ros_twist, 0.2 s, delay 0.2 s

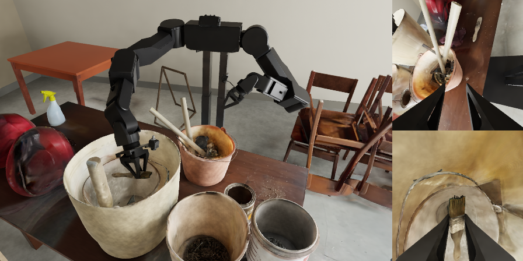R 681 -112 210, 40 37 -84, 92 -20 34, 29. L 237 106 260, 37 -63 -68, -91 -10 -40, 40. Camera 1219 214 798, -80 -20 -56, -24 97 0

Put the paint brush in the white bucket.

right_twist: {linear: {x: 0.001, y: 0.003, z: -0.092}, angular: {x: 0.02, y: 0.02, z: 0.01}}
right_gripper: {position: 0.000}
left_twist: {linear: {x: 0.000, y: 0.000, z: 0.000}, angular: {x: 0.00, y: 0.00, z: 0.00}}
left_gripper: {position: 0.040}
